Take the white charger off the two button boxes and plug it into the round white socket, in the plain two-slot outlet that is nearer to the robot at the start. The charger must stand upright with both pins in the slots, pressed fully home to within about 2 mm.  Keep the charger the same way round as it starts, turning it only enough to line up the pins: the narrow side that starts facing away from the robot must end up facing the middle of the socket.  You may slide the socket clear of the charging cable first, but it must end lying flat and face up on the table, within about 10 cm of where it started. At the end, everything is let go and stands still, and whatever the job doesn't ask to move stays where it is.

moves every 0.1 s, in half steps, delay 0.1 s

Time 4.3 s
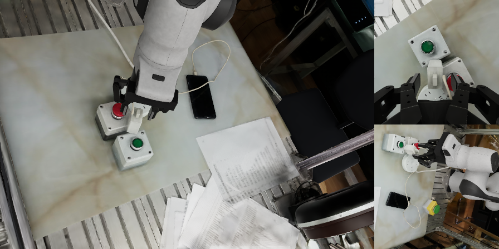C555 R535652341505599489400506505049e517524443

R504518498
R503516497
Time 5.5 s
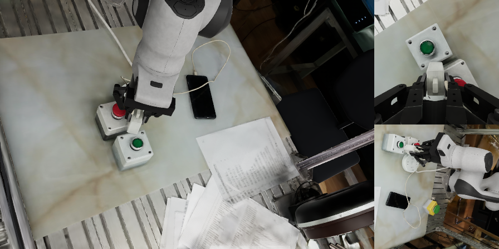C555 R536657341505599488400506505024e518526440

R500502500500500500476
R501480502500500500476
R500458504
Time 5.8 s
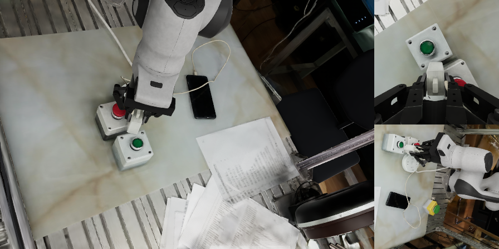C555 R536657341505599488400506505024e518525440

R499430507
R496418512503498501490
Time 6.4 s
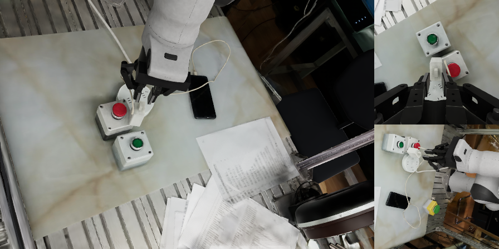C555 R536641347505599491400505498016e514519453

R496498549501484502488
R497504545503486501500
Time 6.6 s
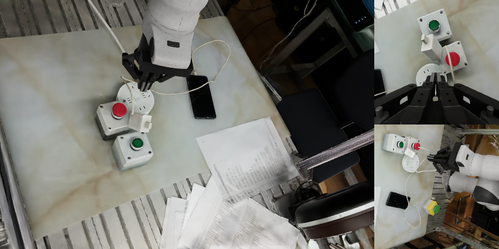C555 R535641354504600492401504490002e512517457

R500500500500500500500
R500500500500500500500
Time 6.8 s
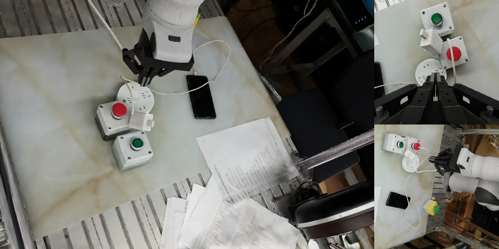C555 R535641357504600493401503487001e511516459

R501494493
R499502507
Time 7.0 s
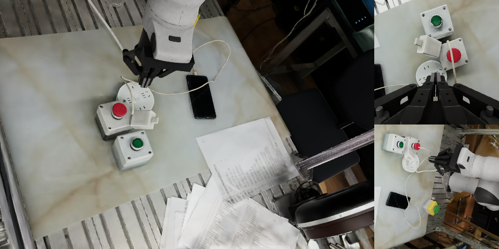C555 R535641356505600492401503486001e511516459

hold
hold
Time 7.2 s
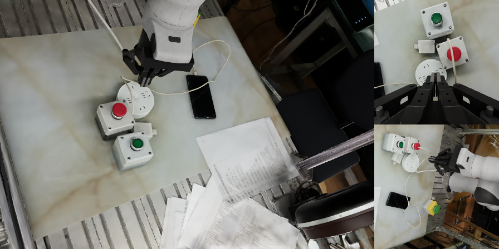C555 R535641356504600493401503486001e511516459

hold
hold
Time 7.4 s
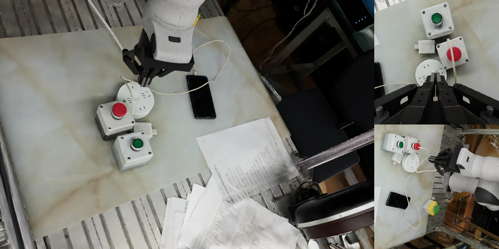C555 R535641356504600492401503486001e511516459

R508506499495508504540
R518514492492516508540
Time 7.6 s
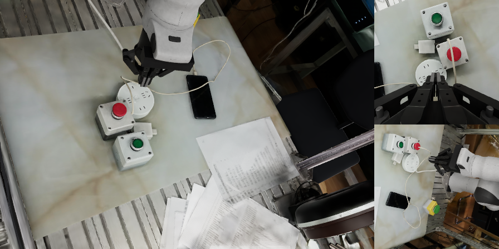C555 R535641356504600492401503487003e511516459

R527520491487524512540
R523522488484530513538
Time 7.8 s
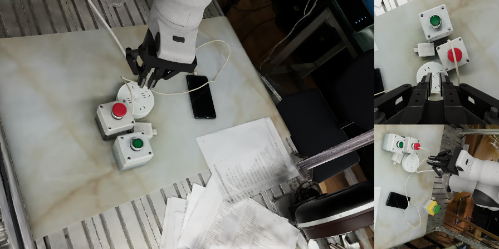C555 R538642356501599488400500494018e512517458

R517520489481532517529
R518520491481532517520
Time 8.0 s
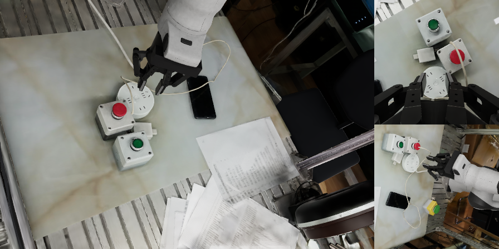C555 R540644355494598483400495506036e514517457

R521520487481532517512
R520520485483532516500
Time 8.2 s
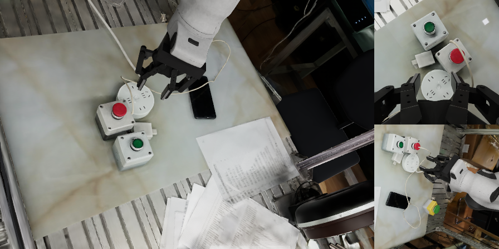C555 R542646354486596477402491519050e516518455

R516520487483532516500
R518518486481532517500
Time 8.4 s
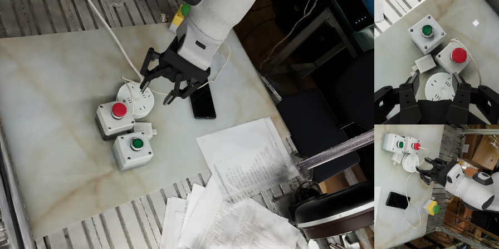C555 R544648353478594474406487531052e519519453

R518520486481532517500
R518522486483534516500
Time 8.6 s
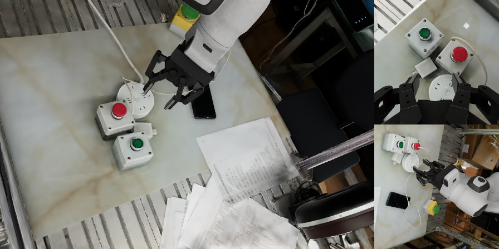C555 R546650352470591470411485543052e523521451

R515522485483534516500
R516520487481532517500
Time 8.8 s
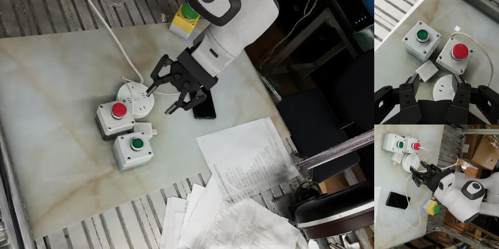C555 R548653351461587470418483555052e527523448

R517520489481532517500
R517520489483532516500
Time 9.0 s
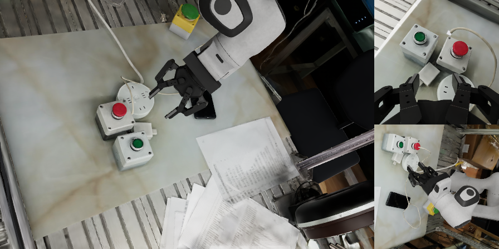C555 R550655351453583469427483566052e532526446

R515522485483532516500
R516522487482532514500
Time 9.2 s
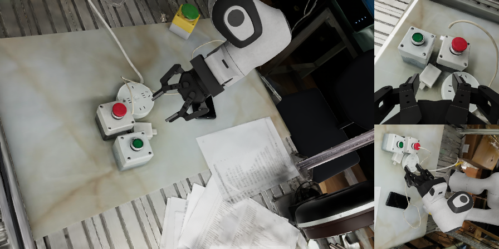C555 R551657350445578470436484575052e538530444

R515524489483532516500
R516524491483532516500
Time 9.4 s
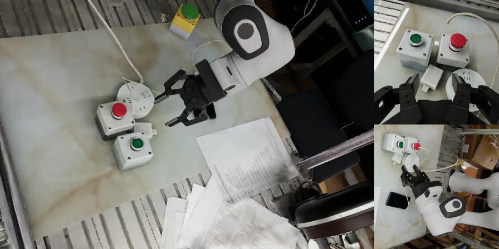C555 R553660349438573472446486583052e543535441

R513524490483534516500
R513526490482532514500
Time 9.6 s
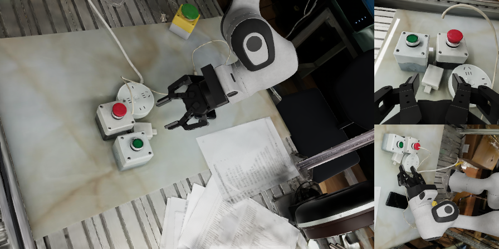C555 R554662349430567475458489590052e549540439

R509526490485532515500
R509526490484530513500
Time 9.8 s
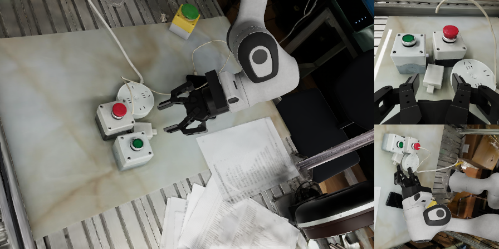C555 R555665348424562480469494595052e554547437

R506514493490520508500
R504512494495510504500
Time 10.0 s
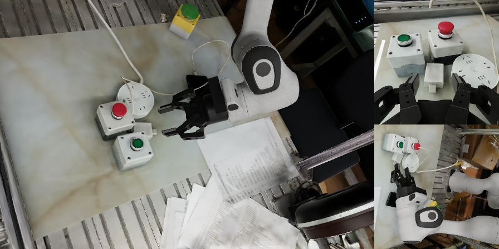C555 R556668347420558485479497598052e557553435

R501510497497508503500
R500516496497506503500
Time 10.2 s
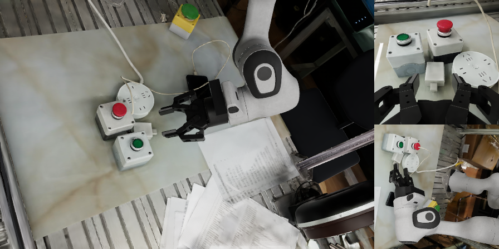C555 R556668347419557486482499598052e559556434

R501518497
R499512498
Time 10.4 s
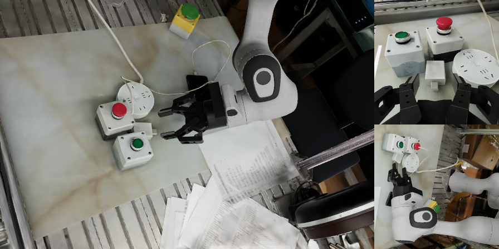C555 R556671347418556487484499599052e559558433

R498508496
R497512497
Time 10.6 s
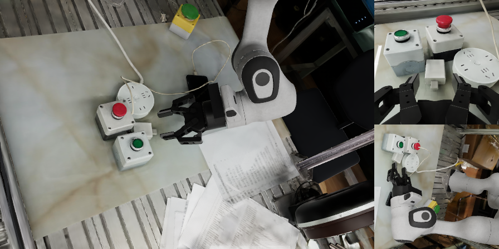C555 R556671347418556487484499599052e560558433

R497514497
R499508498
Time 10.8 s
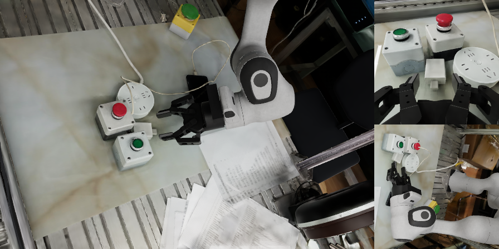C555 R556673347418556487484499599052e560559433

hold
hold
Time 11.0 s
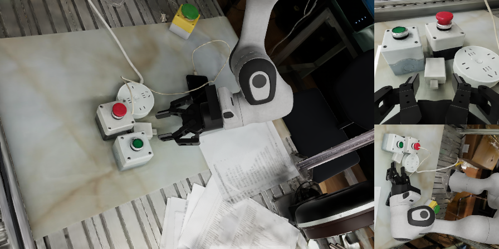C555 R556673347418556487484499599052e560559433

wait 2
R488512496
R476520495
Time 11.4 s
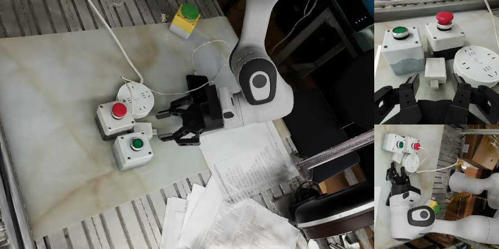C555 R555673347418556487484499599052e560560432

R478520494
R482514494
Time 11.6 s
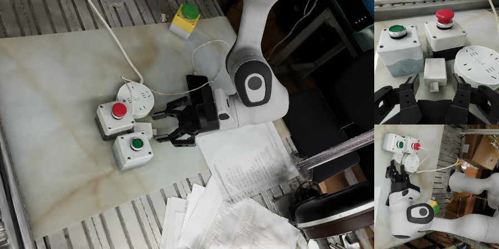C555 R553676346418556488485499599052e560560432

R488508496
R484512498
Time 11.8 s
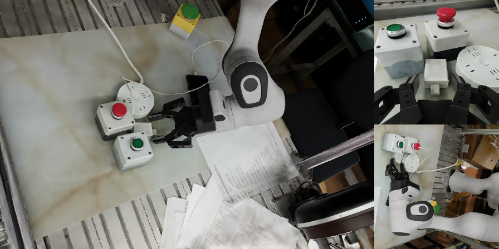C555 R551677346418556488485499599052e559561431

R486512497
R490510496
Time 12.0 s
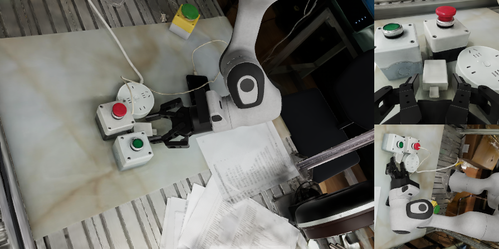C555 R550678346418556488485499599052e559561431

R490506497
R488508496
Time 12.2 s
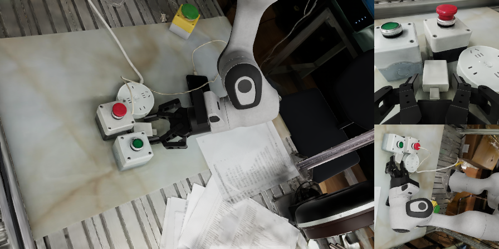C555 R549679345418556488485499599052e559561430

R490506497
R495504498
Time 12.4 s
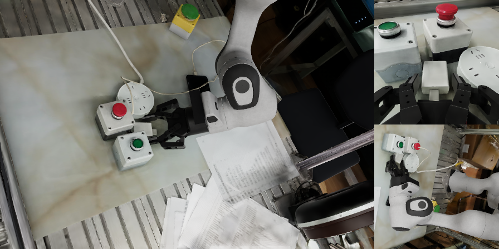C555 R547679345418556488485499599052e559561430

R497504499
R497504499498498501460
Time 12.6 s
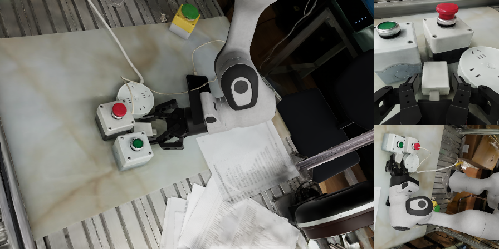C555 R547680345418556488485499599052e559561430

R497502497498498501460
R497500499500498500460
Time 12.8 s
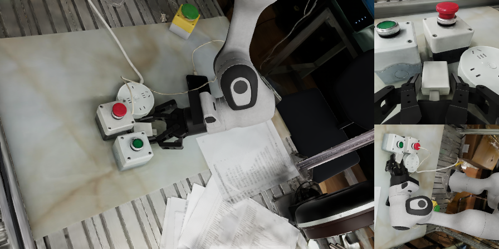C555 R547680345418556487484499599044e559561430

R499500498500498500461
R500500500500500500461
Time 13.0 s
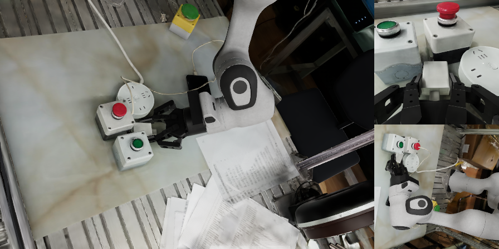C555 R547680345418556487484500599039e559561430

R500500500500500500461
R509486501
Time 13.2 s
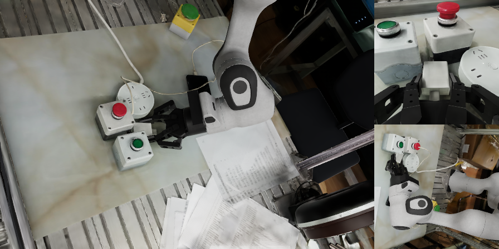C555 R547680345418556487484500599039e559561430

R517474504
R522462506
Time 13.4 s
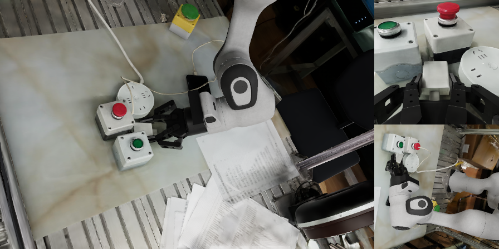C555 R548679345418556487484500599039e559561430

R521460509
R516464508504498490490
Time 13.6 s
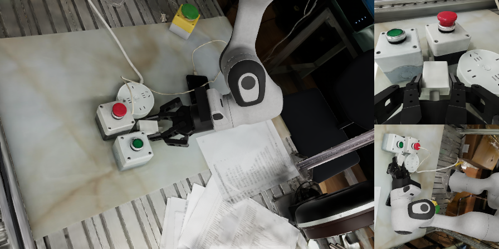C555 R550675345418556486484500599039e558558432

R515464509509496479490
R508460514513494469490
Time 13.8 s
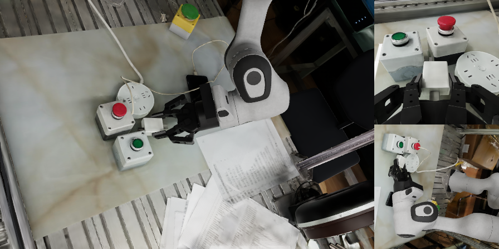C555 R552671346421560486482499598039e557554433

R504460516516492465490
R499468520515492463490
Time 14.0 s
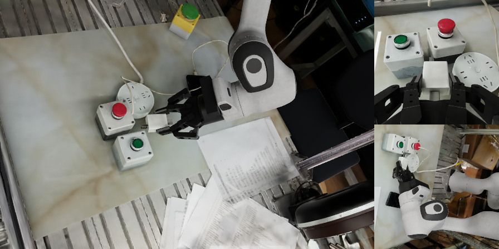C555 R553666347429569488480496598039e551547435

R497470525515492463490
R491474530514492462490
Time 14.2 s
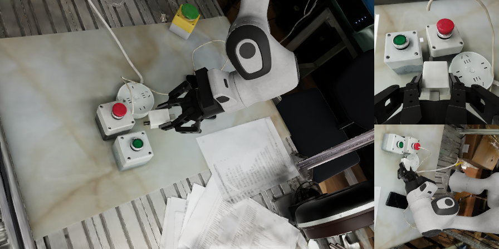C555 R553663349439579490476494597039e544539437

R487476531514492462490
R481482534515492463490
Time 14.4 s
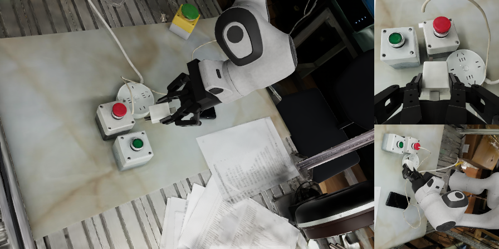C555 R552660352451587492472493596039e537533439

R484486535515492463490
R482488535514492462490
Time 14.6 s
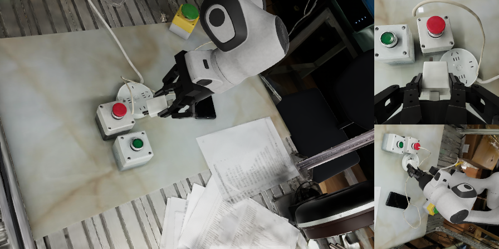C555 R550658355463593496468491594039e531528442

R480488536514492462490
R478492535514492462490
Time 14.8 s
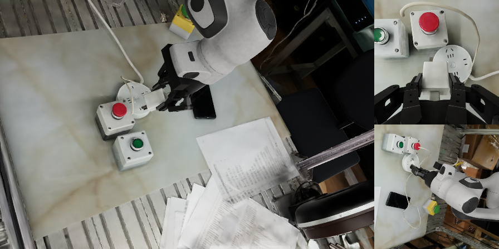C555 R548657358476597500464491593039e525525445

R482494535515492463490
R481494534514492462490
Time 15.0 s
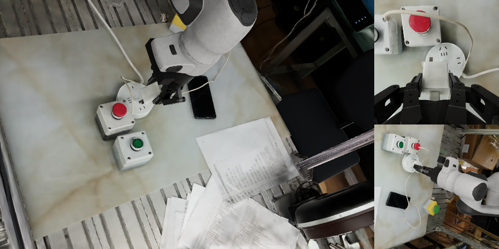C555 R545656362489599505461491592039e520522447

R479494533514492462490
R477496533514492462490
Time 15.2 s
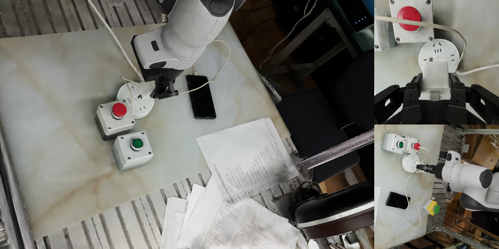C555 R543656365503599510457492590039e517521449

R479498533514490462490
R482498529514490462490
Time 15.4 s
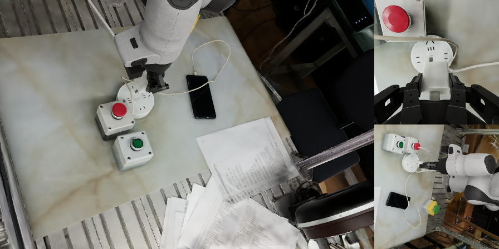C555 R540656369515598516453493588039e514520449

R478500526514492462490
R481508521513492462490
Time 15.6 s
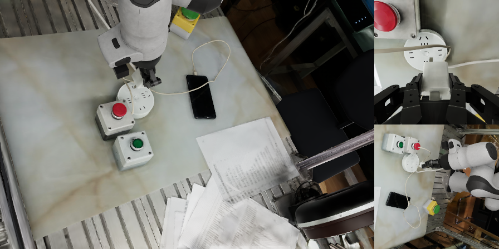C555 R537656372528594522450495586039e511520449

R486514512512492465490
R493512505509496479490
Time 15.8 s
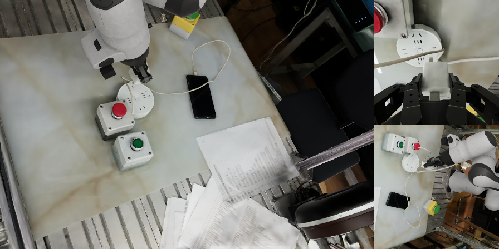C555 R535657375539588527447498585039e509521446

R497510499504498490490
R502510499501498493490
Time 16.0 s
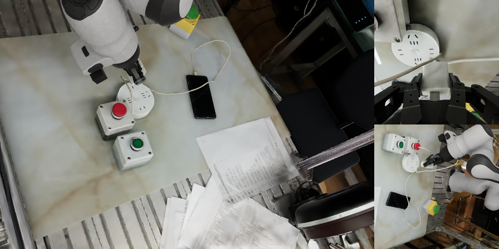C555 R534658375544584530446499584039e508523443

R501512502503498492490
R497516499
